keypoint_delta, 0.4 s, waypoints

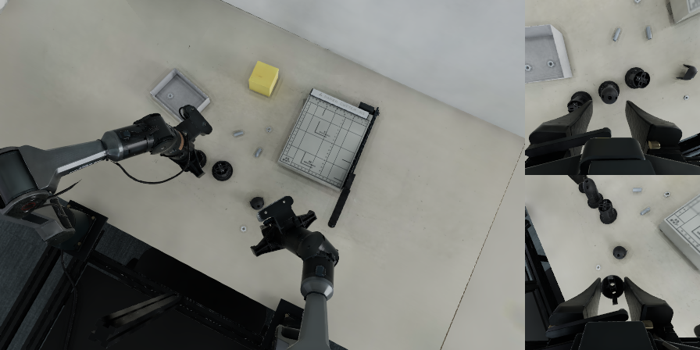R 21 1008 75, -39 87 29, 83 21 51, 35. L -181 1013 253, 12 99 7, 62 -2 -78, 52. Camera 1101, 0 98 19, 100 0 0

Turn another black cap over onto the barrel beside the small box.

R458451513465447544440472505 L499497499500499506505499499
